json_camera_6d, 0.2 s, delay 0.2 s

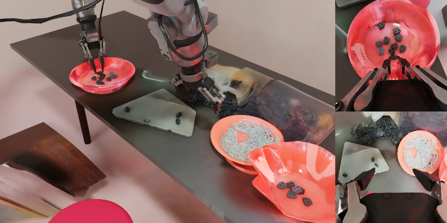R 83 -13 783, 22 59 78, 77 39 -51, 100. L -247 -147 1103, 15 93 32, -91 26 -33, 21. Camera 573, 0 -80 -61
{"right": {"position": [0.083, -0.013, 0.783], "rotation": [0.603, -0.708, 0.368, 0.768, 0.390, -0.508], "gripper": 0.100}, "left": {"position": [-0.247, -0.147, 1.103], "rotation": [0.396, 0.241, -0.886, -0.905, 0.265, -0.332], "gripper": 0.021}}

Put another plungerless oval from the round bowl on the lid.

{"right": {"position": [0.084, -0.013, 0.783], "rotation": [0.602, -0.708, 0.368, 0.768, 0.389, -0.509], "gripper": 0.100}, "left": {"position": [-0.247, -0.173, 1.083], "rotation": [0.394, 0.242, -0.887, -0.906, 0.265, -0.331], "gripper": 0.011}}
